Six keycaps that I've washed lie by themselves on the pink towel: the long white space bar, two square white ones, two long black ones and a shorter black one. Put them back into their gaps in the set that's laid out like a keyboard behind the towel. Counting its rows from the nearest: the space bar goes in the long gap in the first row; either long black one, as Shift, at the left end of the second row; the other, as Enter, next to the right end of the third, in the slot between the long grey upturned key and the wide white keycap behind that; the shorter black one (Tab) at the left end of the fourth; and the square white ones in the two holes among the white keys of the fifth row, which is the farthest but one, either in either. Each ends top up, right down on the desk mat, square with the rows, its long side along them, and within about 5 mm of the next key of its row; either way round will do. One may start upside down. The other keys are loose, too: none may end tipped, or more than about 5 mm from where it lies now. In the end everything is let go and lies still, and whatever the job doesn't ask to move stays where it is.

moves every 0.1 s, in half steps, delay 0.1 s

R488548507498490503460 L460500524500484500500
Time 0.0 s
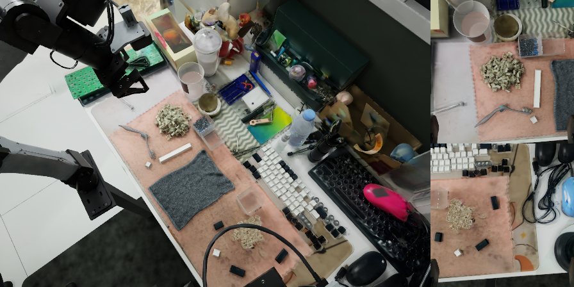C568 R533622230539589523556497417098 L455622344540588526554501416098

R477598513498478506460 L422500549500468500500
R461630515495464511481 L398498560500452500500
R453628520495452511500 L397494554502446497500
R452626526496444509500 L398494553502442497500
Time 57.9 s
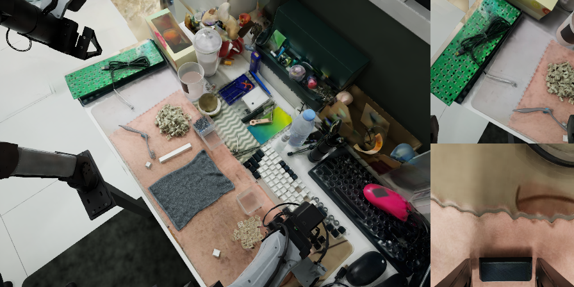C568 R547695244523594475430499429047 L420622365518588544592501460098

R500498500498500499493
R501498498498500499493
R501498498498500499493
R501498498498500499494
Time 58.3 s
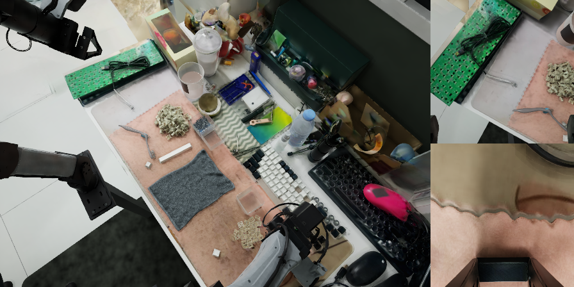C568 R547695244523594475430498429037 L420622365518588544592501460098

hold
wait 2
R501498498498500499507
hold
hold
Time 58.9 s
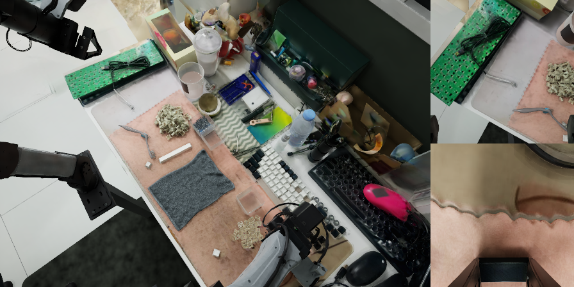C568 R548695243524594475430498429036 L420622365518588544592501460098

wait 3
R503482502505500496500
R508464506508500491500
R511444509512500486500
R513424513515500481500
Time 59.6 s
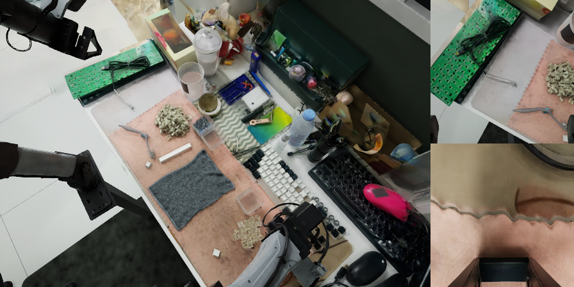C568 R548694243525594475430499429036 L420622365518588544592501460098

R513424513515500481500
R511432509514500483500
R507454504509500489500
R503468502507500493500
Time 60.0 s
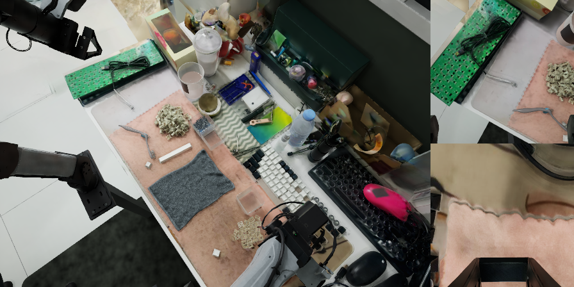C568 R550685245532593480430509429036 L420622365518588544592501460098

R502476504505500496500
R501478503505500496500
R502478504505500496500
R502478504506500494500
R504478505506500494500
R501478503505500496500
R501478503505500496500
R502478504505500496500
R501478506505500496500
R501478506505500496500
R504478505506500494500
R504478505506500494500
R502478504505500496500
R501478503505500496500
R502478504505500496500
R501478506505500496500
R501478506506500494500
R504478505506500494500
R502478504505500496500
R501478503505500496500
R502478504505500496500
R502478504505500496500
R501478506506500494500
R511452517505484496500
R518426524502470497500
R535418542502450497500
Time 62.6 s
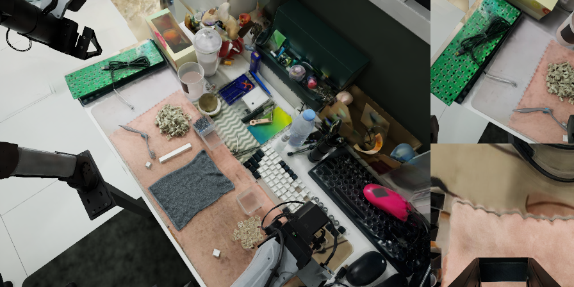C568 R550684245532593480432508427036 L420622365518588544592501460098

R546422557506438494500
R543442562504428498500
R539460561501426503500
R541474561499424504500
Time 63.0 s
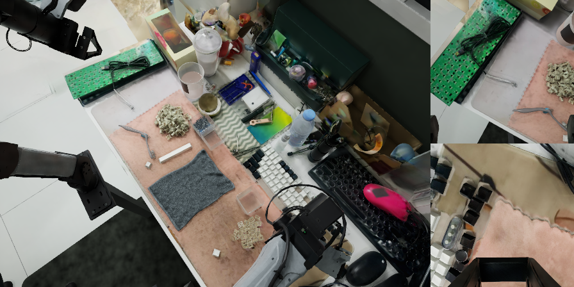C568 R556674252538592489456508411036 L420622365518588544592501460098

R543488562497422505500
R543498562497422505500
R542500566499420502500
R541508565500420500500
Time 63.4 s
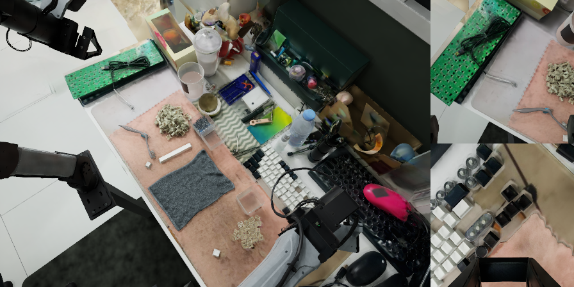C568 R563674260537593499490503401036 L420622365518588544592501460098

R540514562500420500500
R535524556500420500500
R532532553501422498500
R524540544504424498500
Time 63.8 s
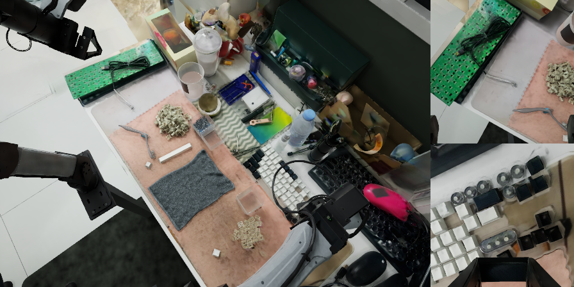C568 R568678266535593508522500403036 L420622365518588544592501460098

R520544539504428498500
R509542530506448499500
R502546523504466501500
R495532516505480503500
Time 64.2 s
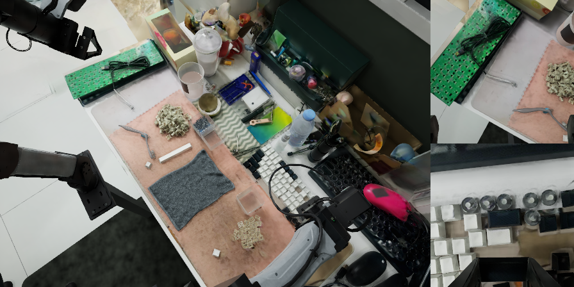C568 R573687271533593518554497416036 L420622365518588544592501460098

R491520511506488506500
R493510510507492504500
R496506509507494504500
R496506509507496504500
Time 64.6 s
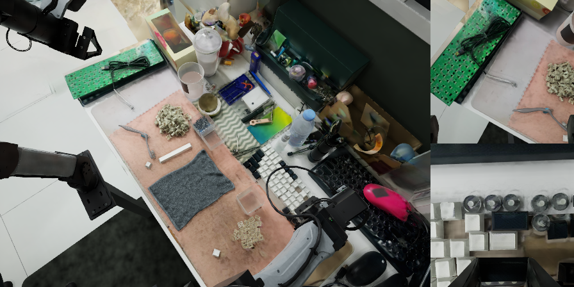C568 R572689271532593519558496418036 L420622365518588544592501460098

R496504509507496504500
R496504509508496506500
R496504509508498506500
R496506509507498504500
R497504508507498504500
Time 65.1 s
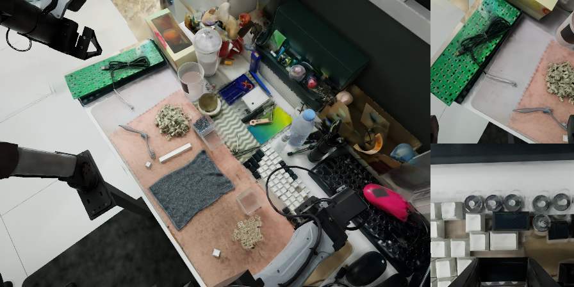C568 R572689272532593519558497419036 L420622365518588544592501460098

R497504508507498504500
R496504509507498504500
R494506508507498504500
R496504509507498504500
R496504509507498504500
R497504508507498504500
R496504509507498504500
R496504509507498504500
R496504509507498504500
R496506509507498504500
R496504509507498504500
R497504508507498504500
R498504506507498504500
R498504506505498503500
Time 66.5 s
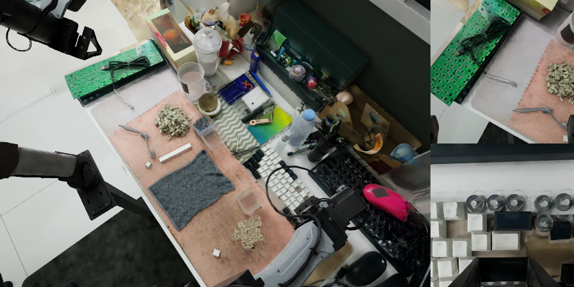C568 R572689272531593520559498419036 L420622365518588544592501460098

R498504506505498503500
R498504506505498503500
R497510505
R496516502502498504500
R494520501501498506500
R494518501501498506500
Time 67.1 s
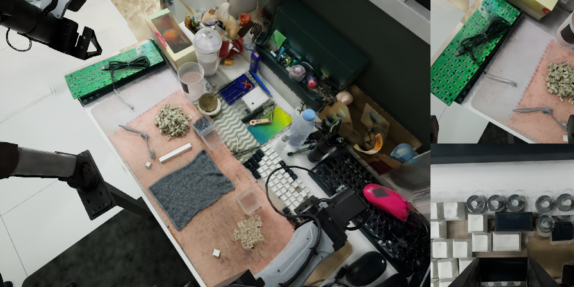C568 R572690272531593520559498419036 L420622365518588544592501460098

R495512504
R496506502
R498506503
R498506503
R498506503
R498504503
R497504505
R498504503
R498504503
R498504503
R498502503
R498504503
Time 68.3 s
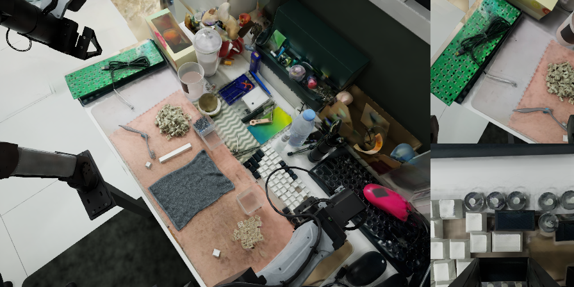C568 R572692272530593519559498419036 L420622365518588544592501460098

R498502503
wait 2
R497508501501500503500
R496514499
R496512499
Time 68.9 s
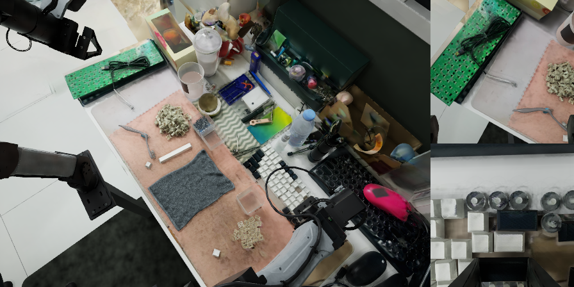C568 R571692272529594520559499419036 L420622365518588544592501460098

R497508501
R499504502
hold
hold
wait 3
